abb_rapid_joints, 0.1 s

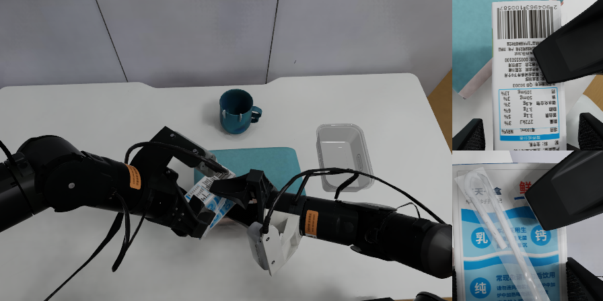R joints 30 73 -19 -54 -42 -53, 201 -40 223, 37 87 -33, 25 25 93, 60. L joints -50 79 -59 -17 45 1, 188 11 240, 10 -53 -84, -69 -65 32, 60. Camera 11 -30 720, 49 -3 -87, -6 -100 0
T_ROB_R: MoveAbsJ [29.7,73.5,-19.2,-53.6,-42.0,-53.1], vmax, fine, tool0;
T_ROB_R: g_MoveTo 60.3;
T_ROB_L: MoveAbsJ [-49.9,79.0,-59.0,-16.8,45.1,1.3], vmax, fine, tool0;
T_ROB_L: g_MoveTo 59.6;

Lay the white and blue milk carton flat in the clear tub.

T_ROB_R: MoveAbsJ [29.1,72.7,-19.0,-54.1,-42.3,-52.8], vmax, fine, tool0;
T_ROB_R: g_MoveTo 50.2;
T_ROB_L: MoveAbsJ [-48.8,76.5,-60.3,-16.5,49.5,1.2], vmax, fine, tool0;
T_ROB_L: g_MoveTo 60.2;
